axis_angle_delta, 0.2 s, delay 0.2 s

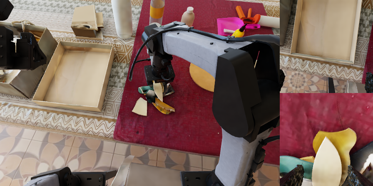R 361 -61 29, -1 0 -100, 16 -99 -1, 52. L 272 272 298, 45 -1 -89, -1 -100 1, 94. Camera 61 10 552, 44 0 -90, -1 -100 0

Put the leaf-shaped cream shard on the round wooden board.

right position: -0.2 -0.1 -0.7; rotation: -0.63 -0.60 0.49 0.2; gripper: 5.1
